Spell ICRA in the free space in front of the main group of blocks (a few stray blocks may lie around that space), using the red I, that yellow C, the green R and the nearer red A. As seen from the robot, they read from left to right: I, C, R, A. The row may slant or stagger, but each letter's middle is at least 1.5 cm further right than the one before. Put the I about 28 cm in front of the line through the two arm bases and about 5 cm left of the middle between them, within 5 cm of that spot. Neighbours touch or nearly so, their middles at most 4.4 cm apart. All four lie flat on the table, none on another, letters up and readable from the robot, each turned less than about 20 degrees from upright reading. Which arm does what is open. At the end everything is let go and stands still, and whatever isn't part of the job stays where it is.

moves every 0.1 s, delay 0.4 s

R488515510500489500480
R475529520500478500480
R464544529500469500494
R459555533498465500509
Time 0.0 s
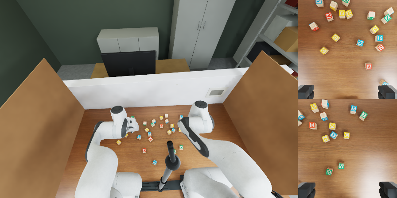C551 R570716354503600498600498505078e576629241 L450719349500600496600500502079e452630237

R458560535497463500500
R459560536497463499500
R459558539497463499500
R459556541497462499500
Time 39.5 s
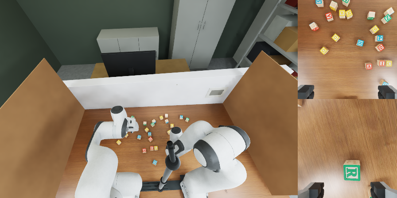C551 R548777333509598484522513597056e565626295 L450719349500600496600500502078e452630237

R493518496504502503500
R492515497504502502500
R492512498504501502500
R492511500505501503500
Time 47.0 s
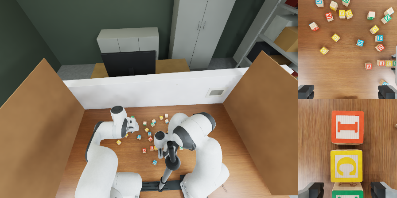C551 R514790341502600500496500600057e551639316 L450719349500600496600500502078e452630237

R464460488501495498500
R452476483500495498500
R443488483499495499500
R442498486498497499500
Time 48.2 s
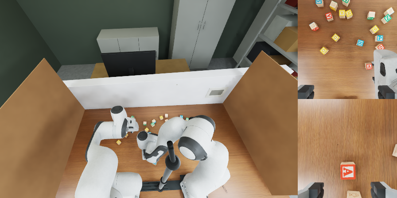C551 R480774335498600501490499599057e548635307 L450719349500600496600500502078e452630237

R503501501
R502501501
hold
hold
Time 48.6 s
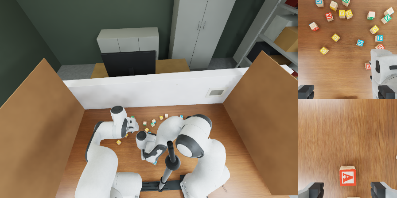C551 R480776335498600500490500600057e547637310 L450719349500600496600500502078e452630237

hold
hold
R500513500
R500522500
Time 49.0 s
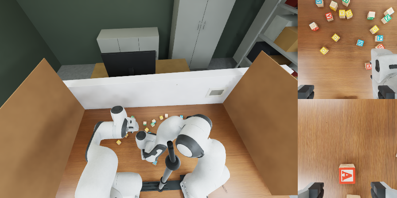C551 R480776336500600500490500600057e547637310 L450719349500600496600500502078e452630237

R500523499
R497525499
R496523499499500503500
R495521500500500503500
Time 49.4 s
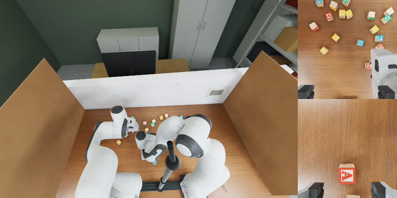C551 R481778336502600501489500599057e546638311 L450719349500600496600500502078e452630237

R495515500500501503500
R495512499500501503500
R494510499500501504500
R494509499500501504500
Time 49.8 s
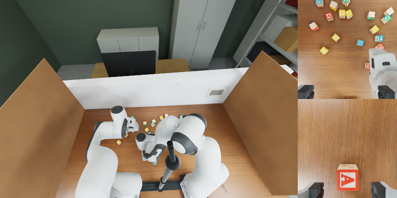C551 R482785336503600500487500599057e542642314 L450719349500600496600500502078e452630237

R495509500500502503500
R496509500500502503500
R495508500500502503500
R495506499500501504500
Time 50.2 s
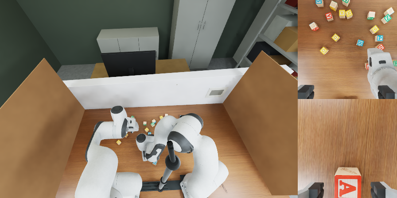C551 R481789336503600500487501599057e540644316 L450719349500600496600500502078e452630237

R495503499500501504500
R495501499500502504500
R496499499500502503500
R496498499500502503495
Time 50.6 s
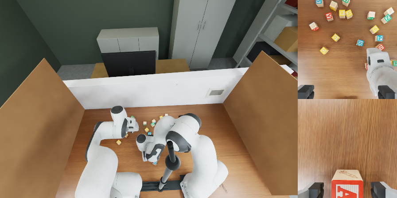C551 R481792336503600500487501599057e538646317 L450719349500600496600500502078e452630237

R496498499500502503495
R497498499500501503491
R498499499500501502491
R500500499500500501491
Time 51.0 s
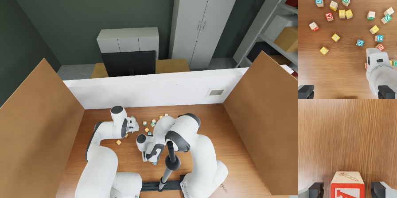C551 R481792336503600500487501599056e538647318 L450719349500600496600500502078e452630237

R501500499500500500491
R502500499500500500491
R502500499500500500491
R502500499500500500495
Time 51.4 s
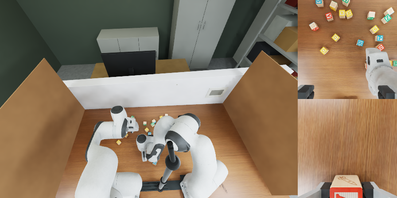C551 R480792336500600500488500599038e538647318 L450719349500600496600500502078e452630237

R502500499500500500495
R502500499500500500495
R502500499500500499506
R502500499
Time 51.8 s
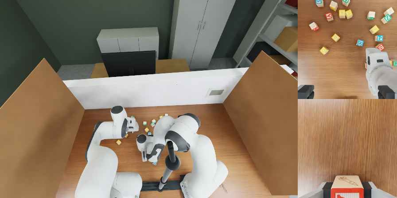C551 R480792336500600500488500599029e537647318 L450719349500600496600500502078e452630237

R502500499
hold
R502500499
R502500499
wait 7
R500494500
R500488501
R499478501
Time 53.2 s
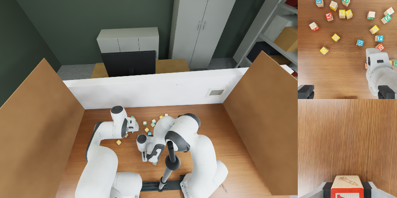C551 R480792335500600500488500599030e537647318 L450719349500600496600500502078e452630237

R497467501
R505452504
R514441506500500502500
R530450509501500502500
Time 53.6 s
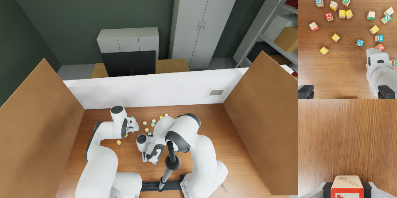C551 R481791335502600500488500599030e539645317 L450719349500600496600500502078e452630237

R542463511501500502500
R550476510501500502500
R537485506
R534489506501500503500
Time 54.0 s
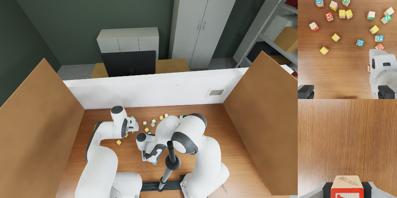C551 R482782335502600499490501599030e544640313 L450719349500600496600500502078e452630237

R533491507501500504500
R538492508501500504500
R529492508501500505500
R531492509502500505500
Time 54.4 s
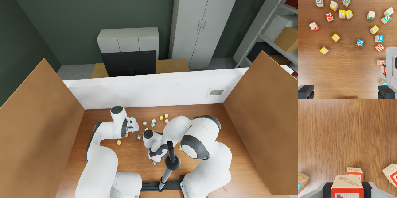C551 R498776337504600499492501600030e554633306 L450719349500600496600500502078e452630237

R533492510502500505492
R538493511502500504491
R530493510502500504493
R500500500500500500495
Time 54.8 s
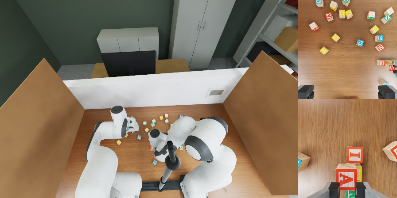C551 R509776338504600498494502600024e558630303 L450719349500600496600500502078e452630237

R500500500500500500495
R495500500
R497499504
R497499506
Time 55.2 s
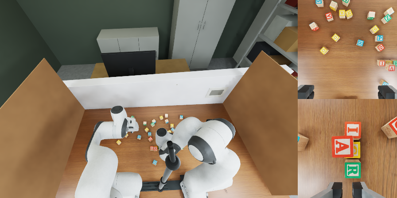C551 R519776339504600497496503600006e561629301 L450719349500600496600500502078e452630237

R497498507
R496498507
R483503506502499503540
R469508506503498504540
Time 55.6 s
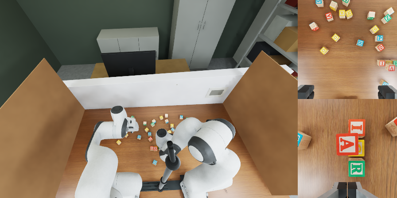C551 R519776337505600497496503600001e560629301 L450719349500600496600500502078e452630237

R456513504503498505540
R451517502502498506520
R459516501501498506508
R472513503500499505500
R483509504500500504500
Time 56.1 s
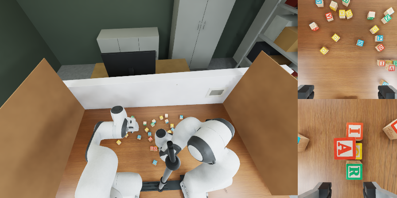C551 R515776338504600500494500600050e559630303 L450719349500600496600500502078e452630237

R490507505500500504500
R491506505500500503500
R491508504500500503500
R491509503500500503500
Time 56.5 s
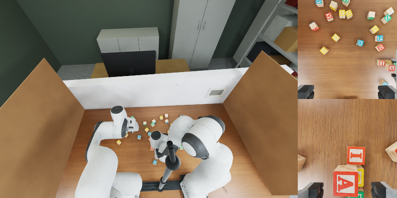C551 R506780338502600501493499600058e555633307 L450719349500600496600500502078e452630237

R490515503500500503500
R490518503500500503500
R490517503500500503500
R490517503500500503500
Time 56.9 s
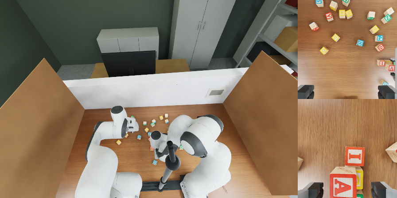C551 R507781338502600501493499600058e553634309 L450719349500600496600500502078e452630237

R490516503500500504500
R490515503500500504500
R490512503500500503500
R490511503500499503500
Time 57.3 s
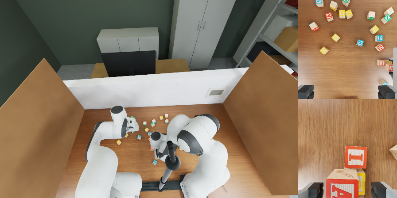C551 R507784338502600501493499600058e551636311 L450719349500600496600500502078e452630237

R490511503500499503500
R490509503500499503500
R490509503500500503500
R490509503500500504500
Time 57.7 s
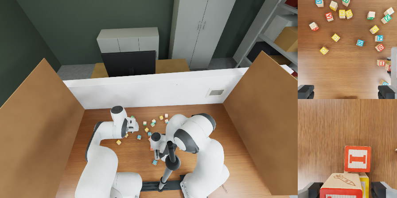C551 R507788338502600501493500600058e548638314 L450719349500600496600500502078e452630237

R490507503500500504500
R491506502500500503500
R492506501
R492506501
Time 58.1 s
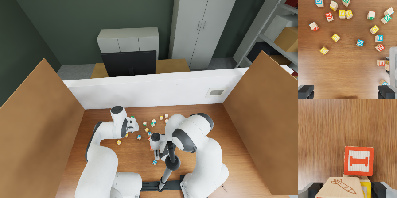C551 R506790338502600501493499600058e547640315 L450719349500600496600500502078e452630237

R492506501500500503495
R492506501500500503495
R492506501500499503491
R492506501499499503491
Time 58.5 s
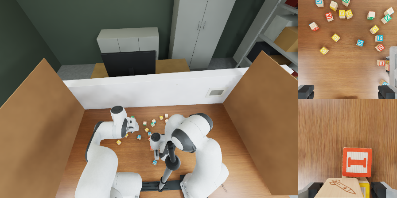C551 R506790339501600501493499600058e546640315 L450719349500600496600500502078e452630237

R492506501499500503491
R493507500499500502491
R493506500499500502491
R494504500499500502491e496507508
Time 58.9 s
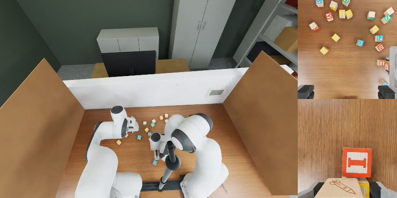C551 R506790339501600502493498600037e546640315 L450719349500600496600500502078e452630237

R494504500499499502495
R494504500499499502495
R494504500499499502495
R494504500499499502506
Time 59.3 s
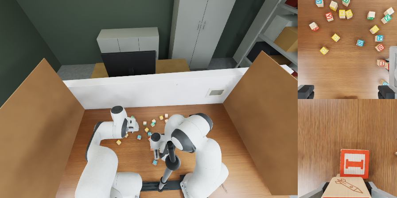C551 R506789339501600502493498600030e546640315 L450719349500600496600500502078e452630237

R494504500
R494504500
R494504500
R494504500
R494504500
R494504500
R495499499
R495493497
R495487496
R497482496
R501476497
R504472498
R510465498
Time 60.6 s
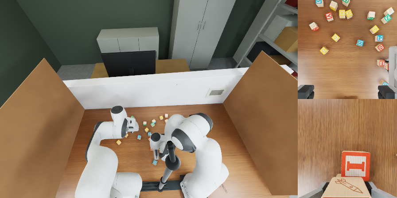C551 R504789338499600501493499600030e547640315 L450719349500600496600500502078e452630237

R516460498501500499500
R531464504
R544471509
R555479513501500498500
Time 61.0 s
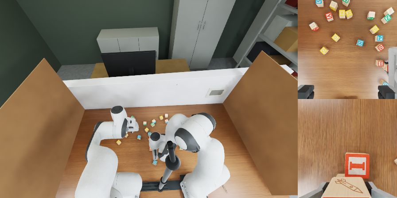C551 R503786338498600500493500600030e551638314 L450719349500600496600500502078e452630237

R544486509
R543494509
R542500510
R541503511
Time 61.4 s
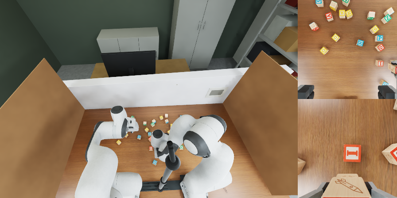C551 R510777340497600499495500600030e558632307 L450719349500600496600500502078e452630237

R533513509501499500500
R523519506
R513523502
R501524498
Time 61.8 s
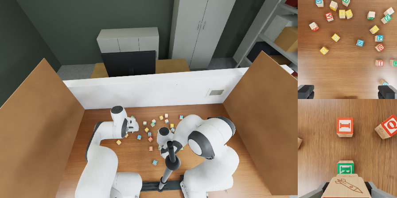C551 R521778343498600499496501600030e563631306 L450719349500600496600500502078e452630237

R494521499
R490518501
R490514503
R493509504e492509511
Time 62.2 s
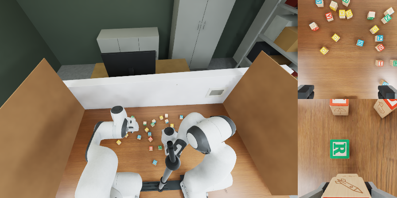C551 R528782344499600500495500600030e563633310 L450719349500600496600500502078e452630237

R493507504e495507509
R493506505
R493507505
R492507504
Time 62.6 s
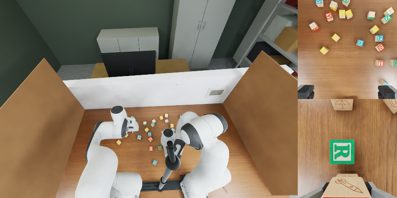C551 R527788343499600499494501600030e558637316 L450719349500600496600500502078e452630237

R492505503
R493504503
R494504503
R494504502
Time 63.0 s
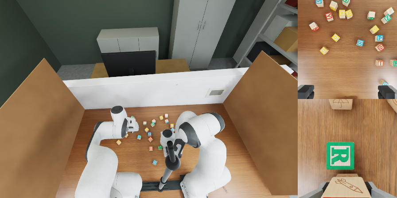C551 R526789344499600499495501600030e557638318 L450719349500600496600500502078e452630237

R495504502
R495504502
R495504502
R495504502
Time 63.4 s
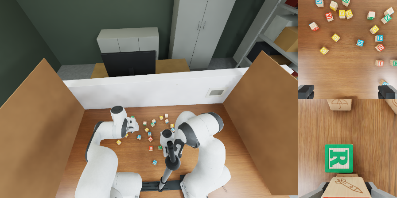C551 R526790344499600499495500600030e556639318 L450719349500600496600500502078e452630237

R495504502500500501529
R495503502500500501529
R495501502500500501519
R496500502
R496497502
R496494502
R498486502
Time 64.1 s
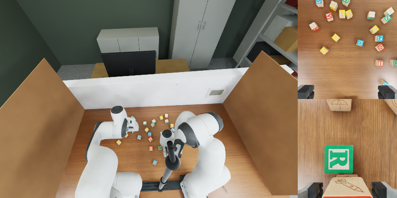C551 R525790344499600500495500600060e556639318 L450719349500600496600500502078e452630237

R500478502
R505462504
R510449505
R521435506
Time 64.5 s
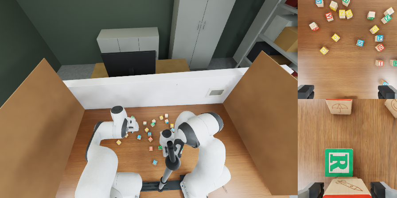C551 R524789344497600499495501600056e558638317 L450719349500600496600500502078e452630237

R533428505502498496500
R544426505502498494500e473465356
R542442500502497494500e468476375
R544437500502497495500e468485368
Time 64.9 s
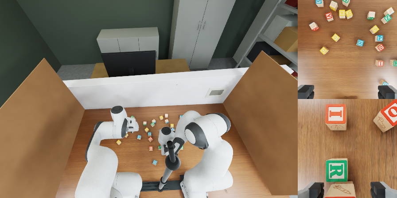C551 R520780346493600497497502600056e563633311 L450719349500600496600500502078e452630237

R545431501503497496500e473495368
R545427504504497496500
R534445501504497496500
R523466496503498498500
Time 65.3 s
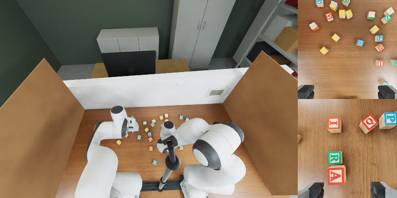C551 R526765349494600496498504600056e563626288 L450719349500600496600500502078e452630237

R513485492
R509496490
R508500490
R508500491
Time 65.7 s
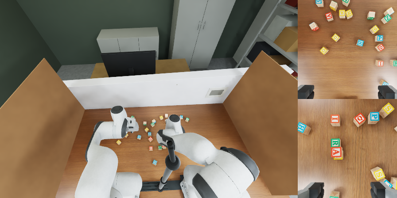C551 R535748353498600500496500600056e558625265 L450719349500600496600500502078e452630237

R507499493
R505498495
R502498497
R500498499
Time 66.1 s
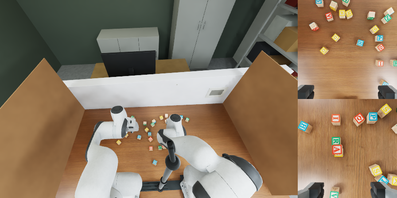C551 R536748352498600499496501600056e557626260 L450719349500600496600500502078e452630237

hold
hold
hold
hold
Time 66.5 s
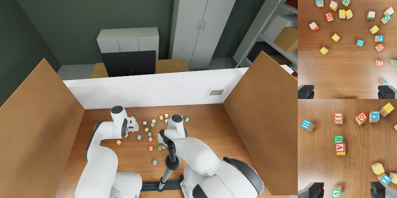C551 R537747350498600499495501600056e557626258 L450719349500600496600500502078e452630237

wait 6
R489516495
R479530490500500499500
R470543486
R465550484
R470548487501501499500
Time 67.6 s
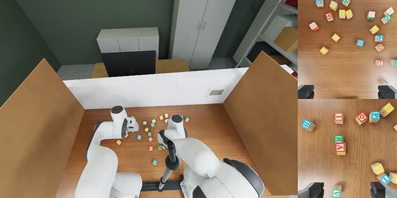C551 R537747350498600499495501600056e557626259 L450719349500600496600500502078e452630237

R475543491
R481534496
R485528499
R488518501500502504500
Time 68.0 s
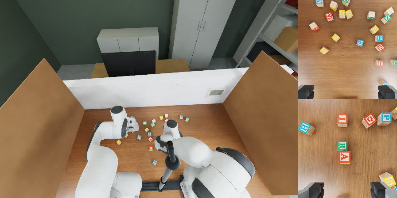C551 R530757345500600499494501600056e557625268 L450719349500600496600500502078e452630237

R490510501500502504500
R490504502500501504500
R491500503
R493498503
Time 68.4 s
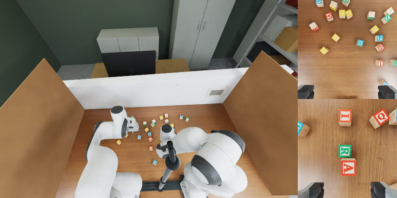C551 R526768343503600500494500600056e560625286 L450719349500600496600500502078e452630237

R494498503
R496499502
R498500501
hold
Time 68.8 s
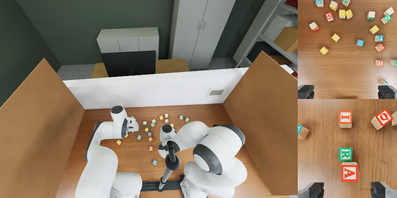C551 R525769343501600498495502600056e563626292 L450719349500600496600500502078e452630237

hold
hold
hold
hold
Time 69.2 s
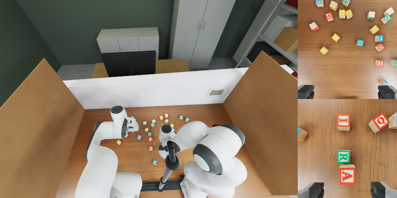C551 R524769344500600500494500600056e563626292 L450719349500600496600500502078e452630237

hold
hold
R500512500
R500521500
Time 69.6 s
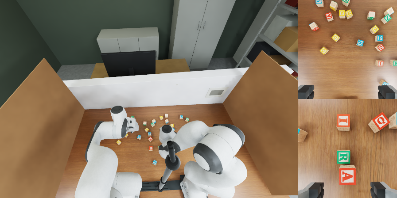C551 R523769344500600500495500600056e564626294 L450719349500600496600500502078e452630237

R500524500e518515549
R499529498497501502500e514518554
R497529498497501501500
R496525499497501501500
R495518502
R495514503
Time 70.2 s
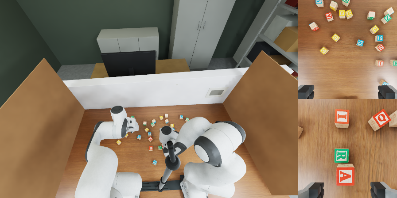C551 R525773344501600502493498600056e567628301 L450719349500600496600500502078e452630237

R496511504
R496511504
R497511504
R497510504
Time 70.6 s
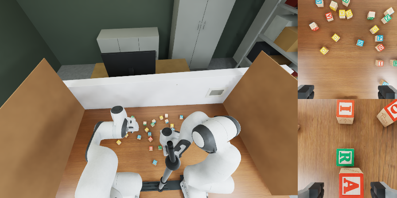C551 R524780343499600499494501600056e569632311 L450719349500600496600500502078e452630237

R497510504
R497507505
R497505505
R497502505
